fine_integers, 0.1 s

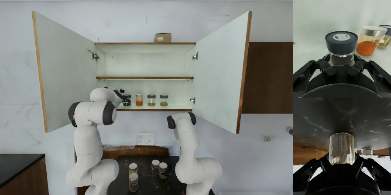R 449 -169 72, 36 84 -41, -93 37 -5, 77. L 635 194 708, 81 -40 -43, -44 -90 -1, 85. Camera -577 21 919, 99 -3 -14, -3 -100 0
44940,-16860,7189,-11813,16899,7051,7734,63502,19355,70830,24050,-5712,15256,8483

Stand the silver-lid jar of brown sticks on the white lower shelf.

44977,-16918,8445,-11793,16953,7115,5100,58145,21992,71906,23921,-5676,15231,8500
